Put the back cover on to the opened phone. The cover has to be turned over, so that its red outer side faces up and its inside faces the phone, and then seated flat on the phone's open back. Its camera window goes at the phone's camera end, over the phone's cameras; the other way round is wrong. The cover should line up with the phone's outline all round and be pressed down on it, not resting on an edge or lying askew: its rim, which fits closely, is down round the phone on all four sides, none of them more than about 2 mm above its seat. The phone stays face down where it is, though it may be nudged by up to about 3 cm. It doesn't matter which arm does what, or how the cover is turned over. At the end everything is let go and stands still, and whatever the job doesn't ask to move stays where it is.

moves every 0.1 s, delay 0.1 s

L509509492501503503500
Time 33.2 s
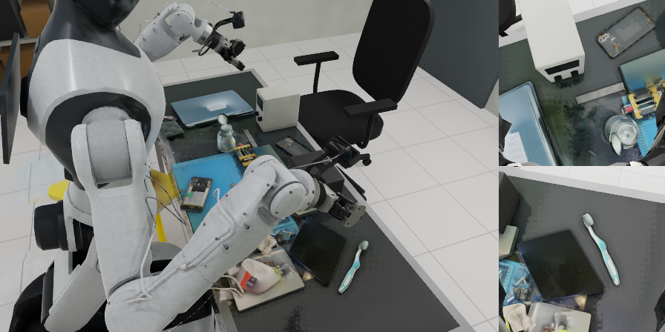C540 R553656405567558546556502417121e453655338 L498650566581559503504500400120e383658555

L519518484501506505500
L530530477502508508500e520484519
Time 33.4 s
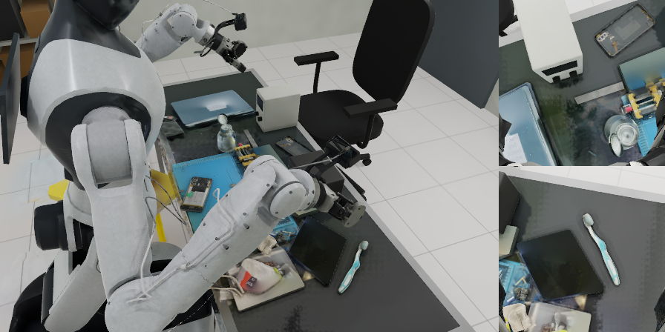C540 R553656405567558546556502417121e453655338 L501654563579562500500501400120e385656557

L538536475503510509500e530483519
L540540477503510510500
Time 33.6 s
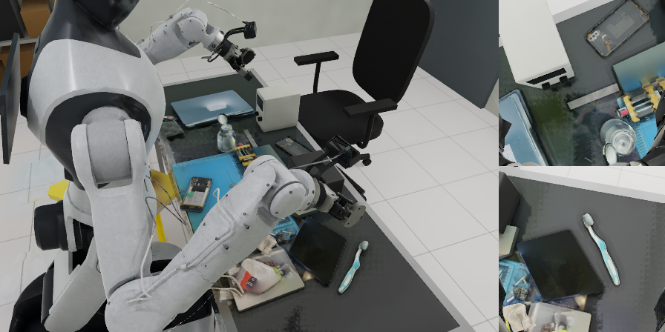C540 R553656405567558546556502417121e453655338 L509661558575566496493503400120e391654560

L542540478502509509500
L543540478502509508500
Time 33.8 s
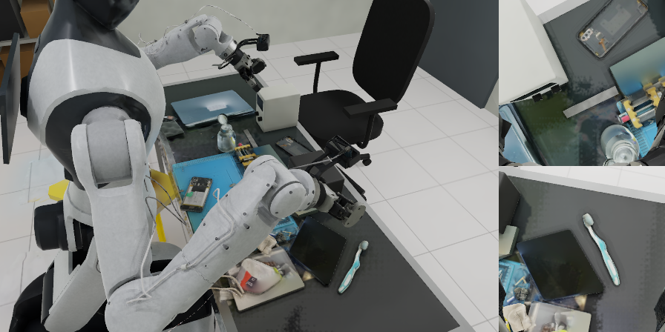C540 R553656405567558546556502417121e453655338 L517670553570571493486504401120e400654560

L542541479502510508500e547498493
L541542482502509509500e548495490
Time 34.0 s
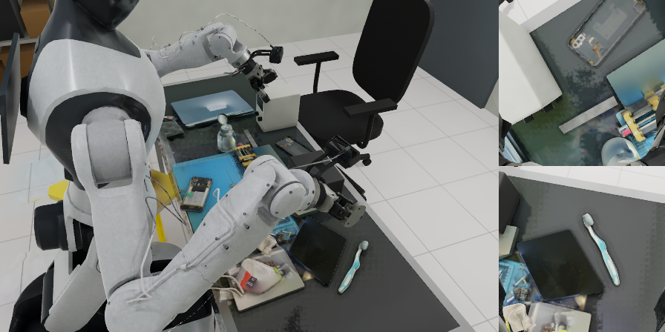C540 R553656405567558546556502417121e453655338 L526678549565575489479504402120e410654558

L541543485502509509500
L539545485502510509500
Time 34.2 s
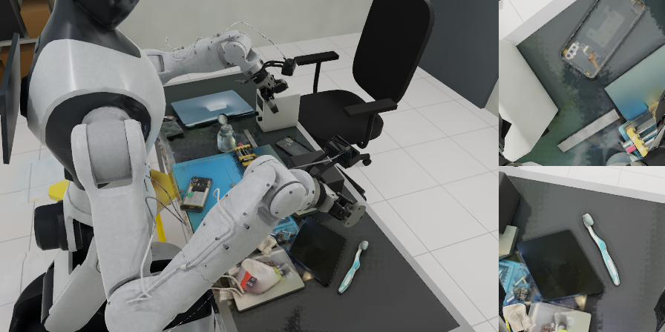C540 R553656405567558546556502417121e453655338 L534687546559579486472504404120e420653555

L537547487502509510500
L530546490502507508500
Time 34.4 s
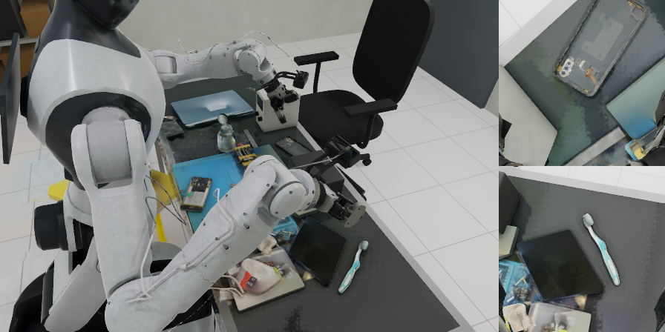C540 R553656405567558546556502417121e453655338 L542697543553583483464504407120e430651551

L524543492502506506500
L513536497501503504500
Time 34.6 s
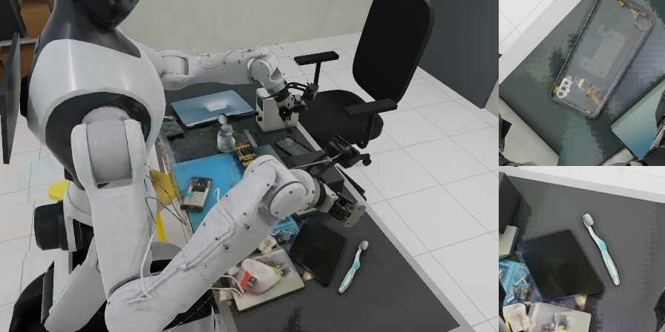C540 R553656405567558546556502417121e453655338 L547706541549585482460504408120e437649546

L506528498
L501516501
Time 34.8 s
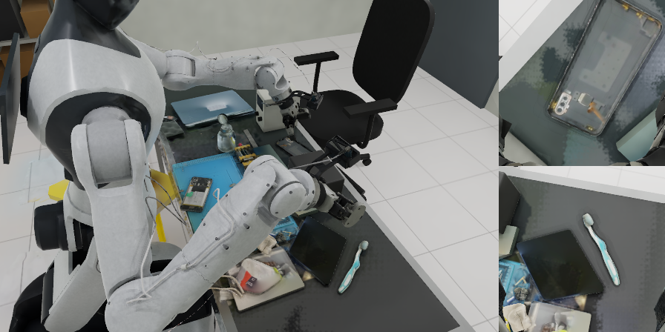C540 R553656405567558546556502417121e453655338 L549711541548586482460503409120e440648544

L499506499
hold
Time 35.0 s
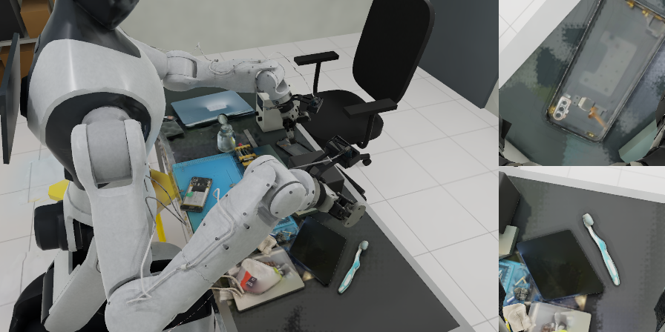C540 R553656405567558546556502417121e453655338 L549713541547586482460503409120e441648543

hold
L496508497
L492515495
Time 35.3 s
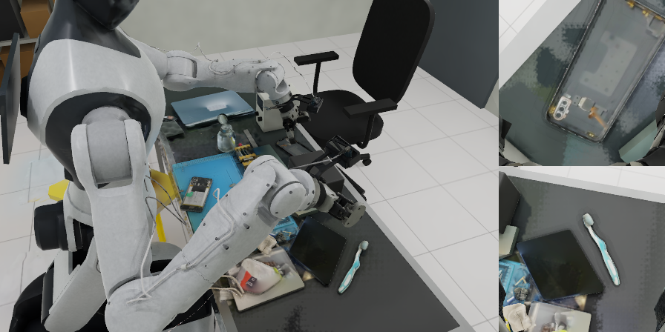C540 R553656405567558546556502417121e453655338 L549713540548586482460503409120e440649543

L490523495
L491524496
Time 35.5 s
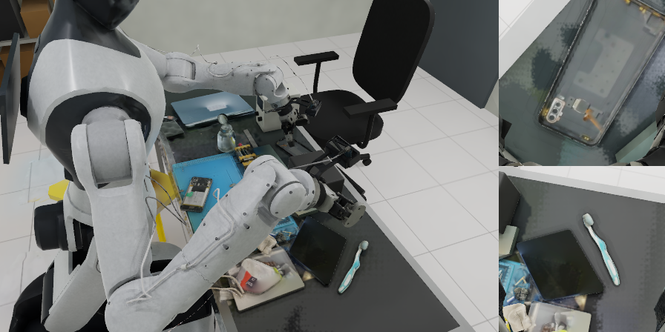C540 R553656405567558546556502417121e453655338 L547717539548586482459503409120e439650543

L493522497
L495520498
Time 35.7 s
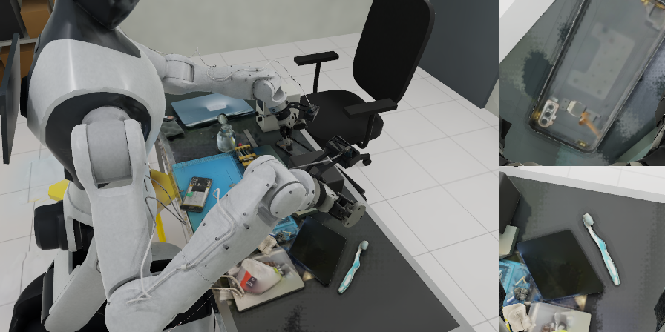C540 R553656405567558546556502417121e453655338 L546722539548586482460503409120e439651542

L497515499
L498512499
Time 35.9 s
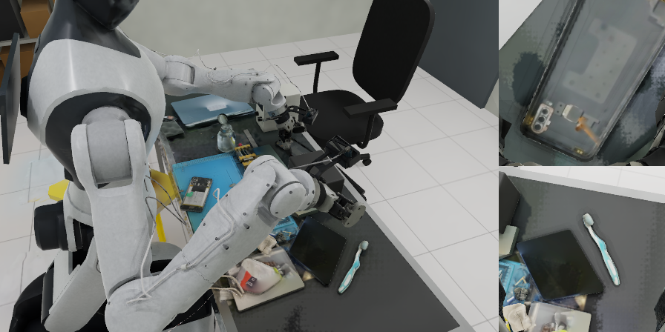C540 R553656405567558546556502417121e453655338 L545725539548586482460503409120e439652541

L499509499
L499506500
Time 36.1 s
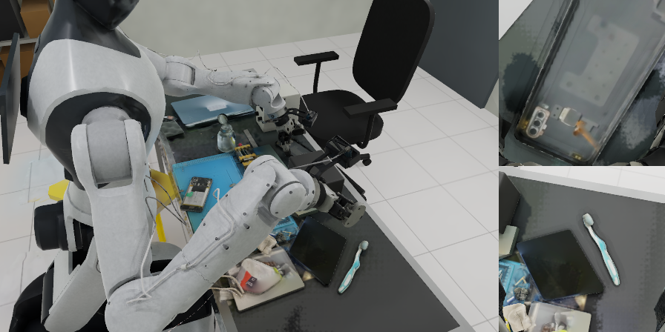C540 R553656405567558546556502417121e453655338 L545727538547586482460503409120e439652541

L499503500
hold
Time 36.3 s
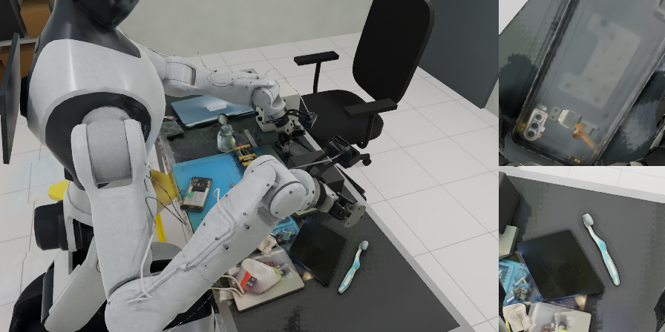C540 R553656405567558546556502417121e453655338 L545727539547586482460503409120e439652540

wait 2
L500501501500493501500
L500501502500486501500
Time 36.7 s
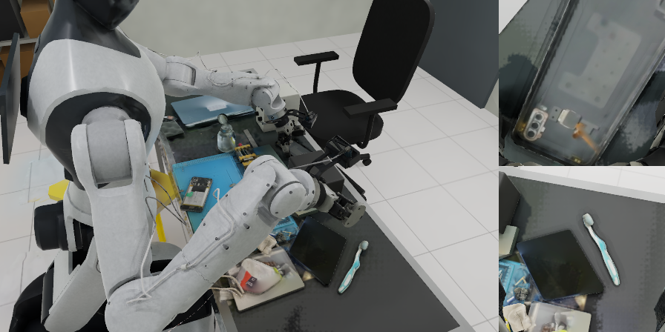C540 R553656405567558546556502417121e453655338 L545727540547587485464504407120e439652540

L502499500499481499500
L503499501499478499500
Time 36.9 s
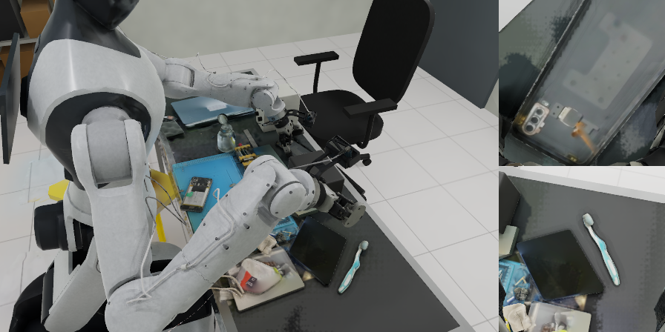C540 R553656405567558546556502417121e453655338 L546727540550587492478504403120e438654539

L504500501499477500500
L506500502499476500500
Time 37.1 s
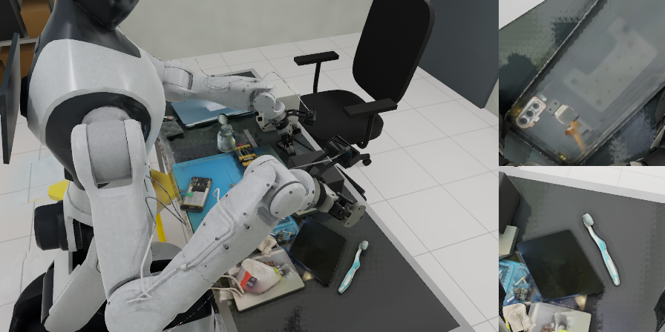C540 R553656405567558546556502417121e453655338 L546727541550587501495504400120e438656537

L505499502499476500500
L504500503499477500500
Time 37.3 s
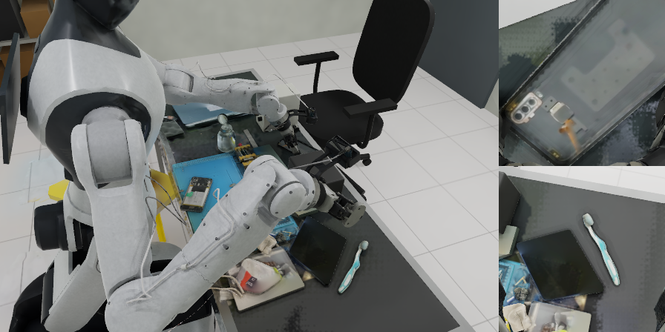C540 R553656405567558546556502417121e453655338 L548727542549586510513503401120e439656534

L503501502500479500500
L501501502500481500500
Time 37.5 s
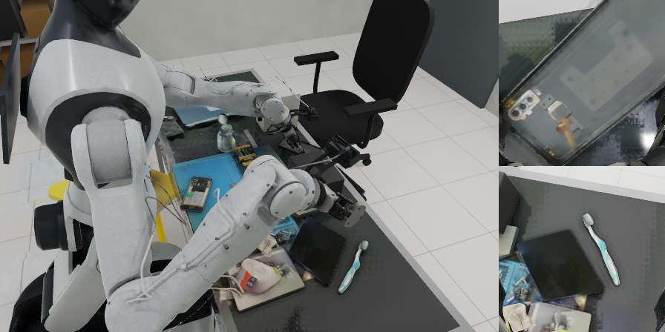C540 R553656405567558546556502417121e453655338 L548727543548586518529504404121e441656530

L500501501499486500500
L499501501499490501500
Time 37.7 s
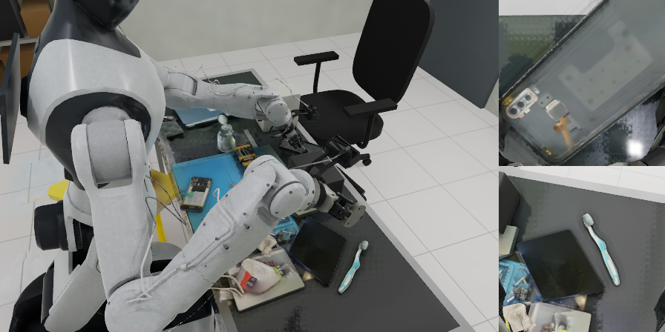C540 R553656405567558546556502417121e453655338 L549727543546586523539503408121e442656528

L499501500499500502500
L499500498498510503500
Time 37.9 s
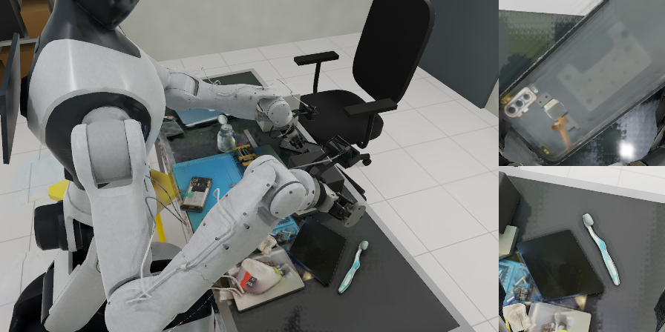C540 R553656405567558546556502417121e453655338 L549727542545587522540503408121e443655528

L494497501497519505500
L489495501497526506500
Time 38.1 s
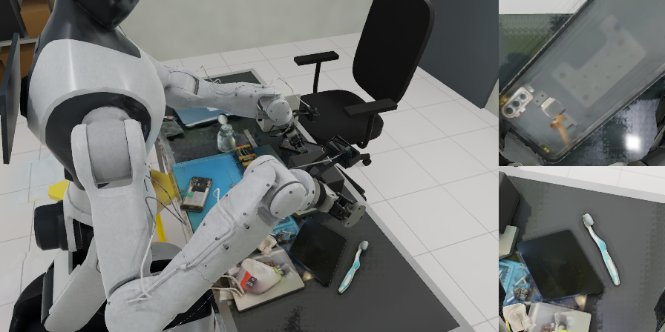C540 R553656405567558546556502417121e453655338 L548727541544589513526502404121e442655530

L484493505498528507485
L481492505499529507485
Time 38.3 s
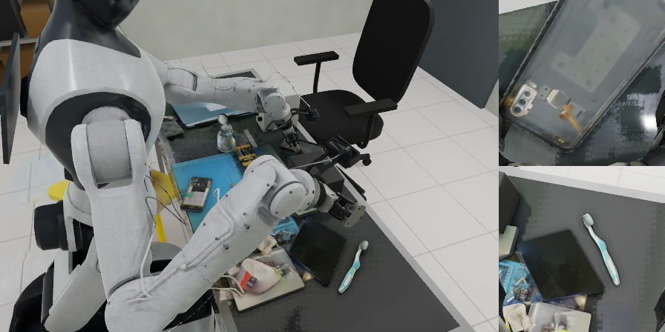C540 R553656405567558546556502417121e453655338 L544726541541591502505500400115e441654535

L484493505500524506474
L486495505501519505482
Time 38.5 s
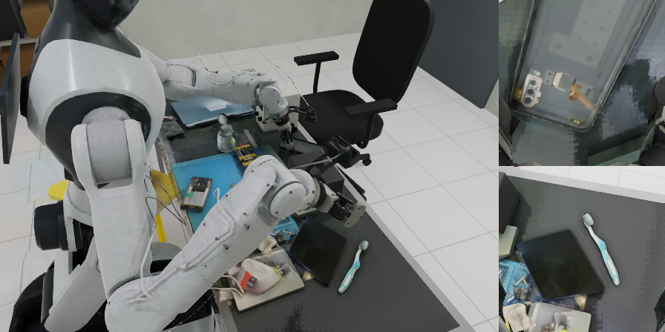C540 R553656405567558546556502417121e453655338 L540725542536593495486500401100e440652538

L493497503500510502490
L498499504
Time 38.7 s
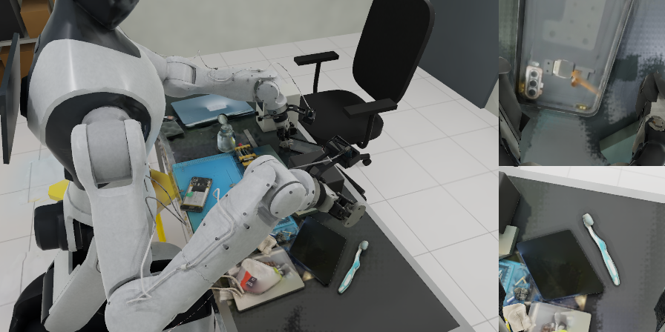C540 R553656405567558546556502417121e453655338 L539724543534594492477500403090e440651540

hold
hold
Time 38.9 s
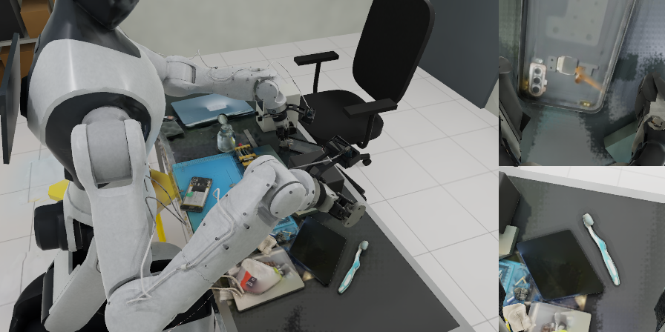C540 R553656405567558546556502417121e453655338 L539724543534594492477499403090e440651540

hold
L501499503500508500500
L502500507500515500500
L502501510501513501500
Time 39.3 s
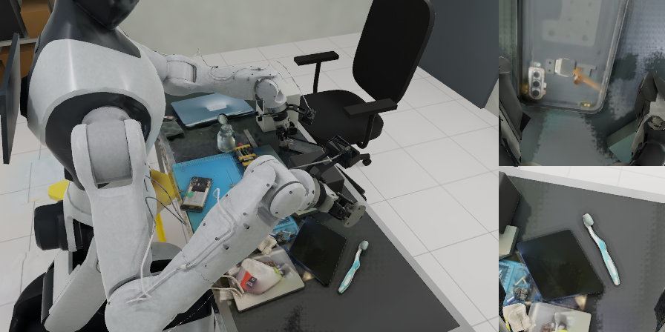C540 R553656405567558546556502417121e453655338 L539724543533594487465499406090e442649541

L501501509501511501500
L501503503500506500500
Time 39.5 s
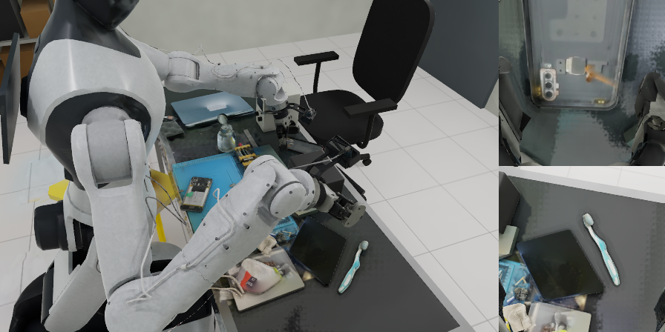C540 R553656405567558546556502417121e453655338 L539724545531594485457499410090e444647541

L500506503
L500507500
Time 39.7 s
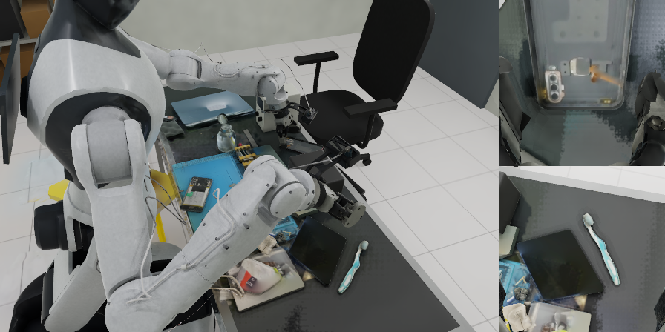C540 R553656405567558546556502417121e453655338 L539725546531594485457499410090e445646540

L500505499
L500503499500501500476
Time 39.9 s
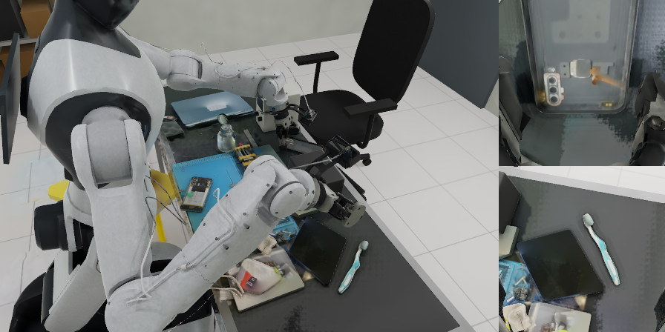C540 R553656405567558546556502417121e453655338 L540726545531594485457499410090e445646540

L500501500500501500476
L500500500501500500486
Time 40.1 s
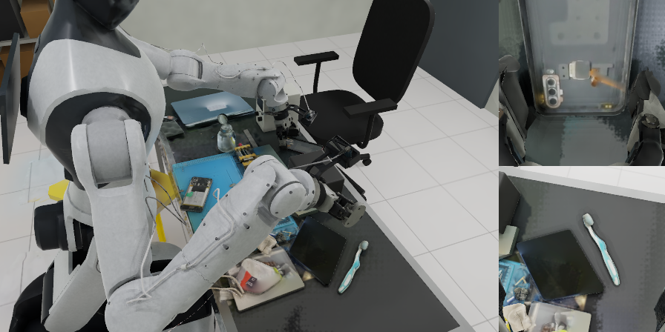C540 R553656405567558546556502417121e453655338 L539726546531594484456499410076e445646540

L500500500501500500491
L499501500500500501491
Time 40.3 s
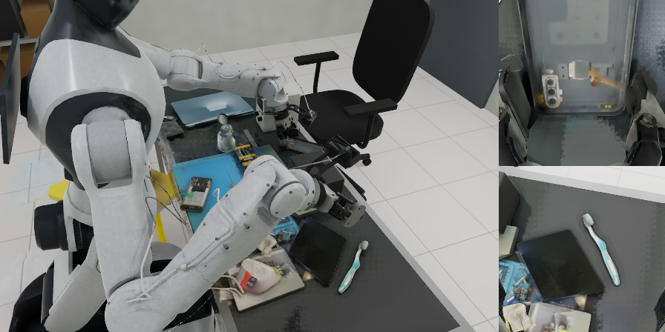C540 R553656405567558546556502417121e453655338 L540726545531594485456500410076e446645540

L499501500500500501490
hold
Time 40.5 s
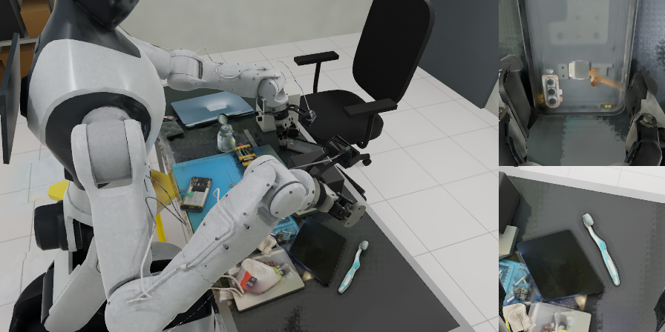C540 R553656405567558546556502417121e453655338 L539726546531594485456499410076e446645540

hold
hold
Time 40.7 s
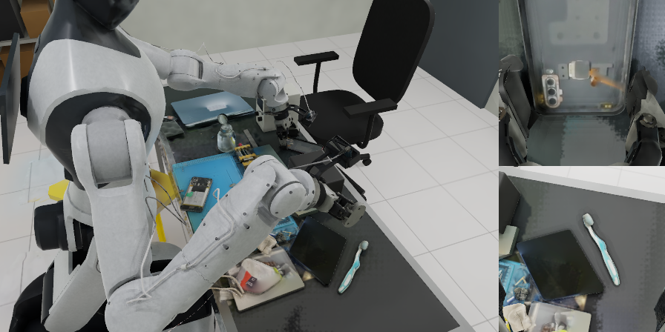C540 R553656405567558546556502417121e453655338 L539726545531594485456500410076e446645539

hold
R493501510502498505469 L499484499
R485502520504496511469 L498468498
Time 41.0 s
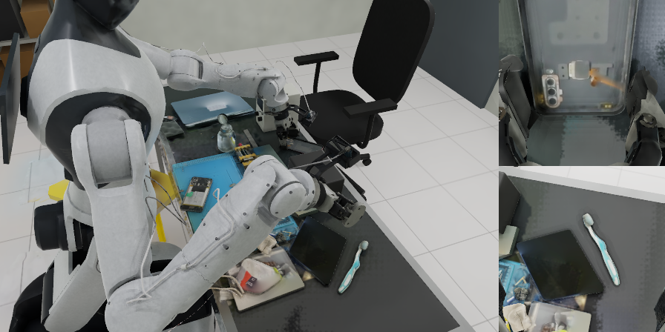C540 R552656407565560548556505418111e454655338 L538725545529595485456499410076e445646541

R478502532506494516479 L497454495500503494490
R474502540507492519495e524483498 L492449491501505490490
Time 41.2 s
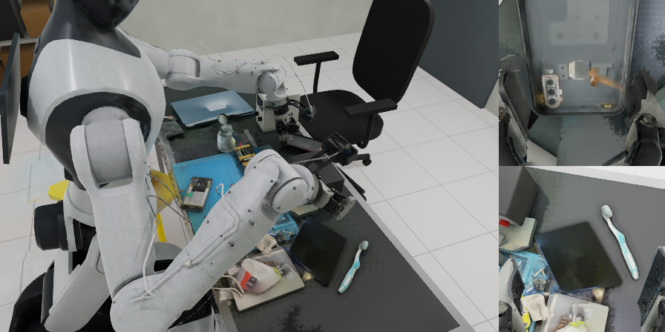C540 R547657413555565553558516420091e458654338 L538715544532594485455501411076e440647545

R472502543508491519500e526481498 L487457489503510483490
R473503541507492519500 L486464487504515477490
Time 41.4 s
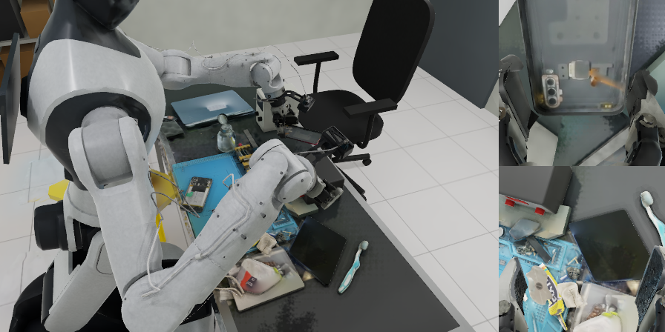C540 R541658423541568561560529426090e462651339 L536705542542589484450508414076e431650550

R472504543507492519500 L479472486504517476490
R472501546507492519500e525498515 L477473485504516476490
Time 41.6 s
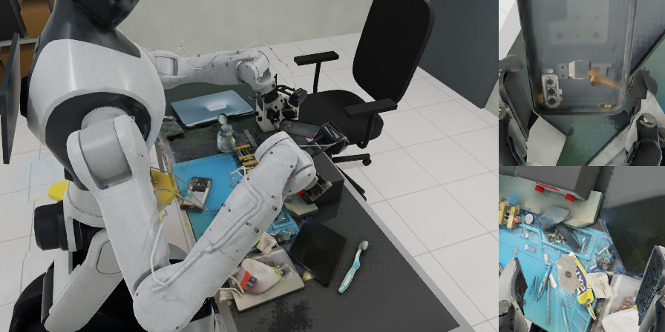C540 R534659431528570566559542431090e467650341 L533699539555581481442521421076e419653555

R471501546508492519500e523497515 L474476483504516477490
R473502543507493518500 L473478482504516478490
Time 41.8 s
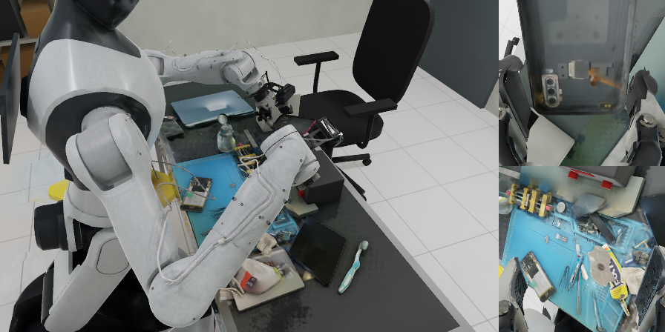C540 R528660441513569571556554437090e472651345 L529693535567571476438534429076e408653559

R472503545507493519500 L471481482504516478490
R470503546508492520500 L470482481504516477490
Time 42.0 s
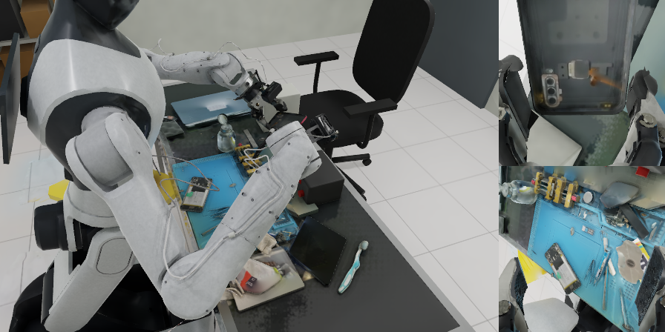C540 R522660450500566575550564443090e475653350 L523689532575559470438547438076e398651562

R470503546509491520500e515506524 L468484480504515478490
R470503545508491521500e514503522 L468485480504515478490
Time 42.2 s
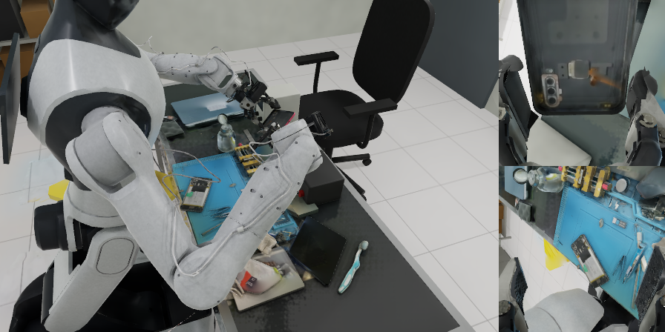C540 R515661460485559579543576451090e478655356 L517684527580546462441560446076e389648565

R472504542507492521500 L468486480504516478490
R471503543508492521500 L467486481504516478490
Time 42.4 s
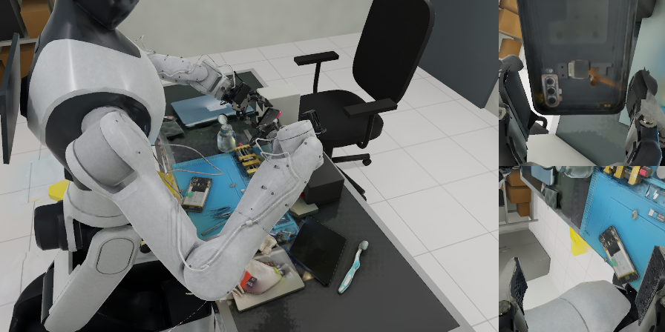C540 R509661468472552581534584457090e480657362 L511681523582533454446572455076e382644566

R471503539508492521500 L468486481504515478490
R472502537508492521500e504509527 L469486481504515478490
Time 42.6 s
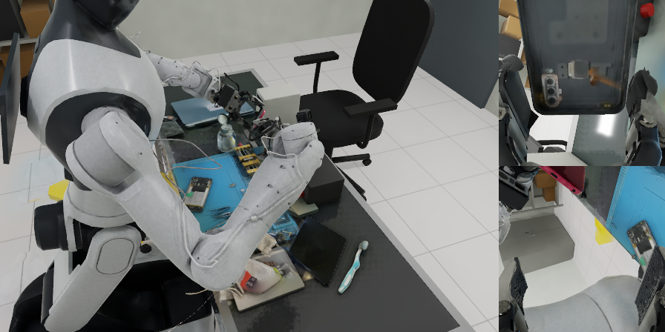C540 R503662477460542581523591464090e481660368 L504677518581520445455582464076e378641567

R473503534508491522500e504506525 L470485481504515478490
R476504530507491521500 L471485483504515478490
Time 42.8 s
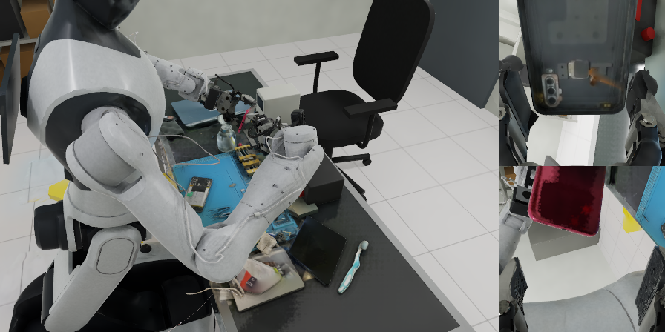C540 R498662484449530581510595471090e481662374 L498673514577507436467590471076e376640567

R478502525507493520500 L475485485504514480490
R480501522507494518500 L479486488503512482490
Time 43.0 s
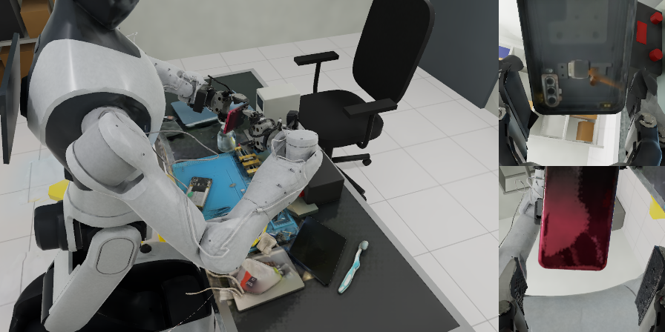C540 R493662489441517579498597477090e481664380 L492669510569498428479595477076e376640567

R482503517504496511500e500502511 L483486490502508488490e496503497
R483503514501498504500e503498502 L487488492501504494490
